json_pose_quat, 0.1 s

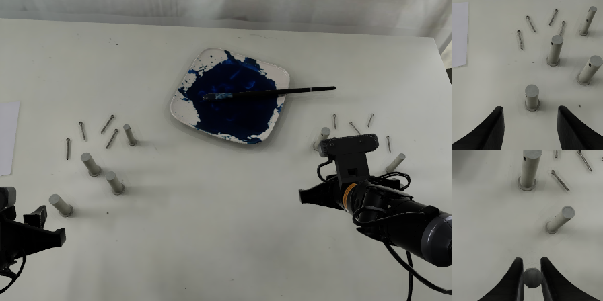R 297 -214 79, 57 -4 -82, 10 -99 12, 13. L 201 309 147, 73 5 -68, 3 -100 -3, 41. Camera 4 0 716, 49 -1 -87, 2 -100 2
{"right": {"position": [0.297, -0.214, 0.079], "rotation": [0.040, 0.953, 0.065, 0.294], "gripper": 0.013}, "left": {"position": [0.201, 0.309, 0.147], "rotation": [0.022, -0.917, -0.009, -0.399], "gripper": 0.041}}

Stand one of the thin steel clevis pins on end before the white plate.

{"right": {"position": [0.305, -0.181, 0.084], "rotation": [0.036, 0.950, 0.133, 0.280], "gripper": 0.000}, "left": {"position": [0.215, 0.309, 0.133], "rotation": [0.016, -0.941, -0.010, -0.336], "gripper": 0.039}}
